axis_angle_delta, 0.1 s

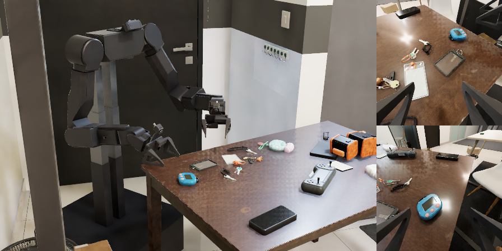R 442 -221 95, 93 2 -37, 1 -100 -2, 99. L 465 90 96, 39 -74 -55, -89 -46 -1, 82. Camera 1364 -1482 802, -52 78 -34, 83 55 0

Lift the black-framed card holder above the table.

right position: 0.0 -0.1 -0.2
left position: 1.1 -1.7 -0.6; rotation: 0.23 0.15 -0.96 9.4; gripper: 8.2
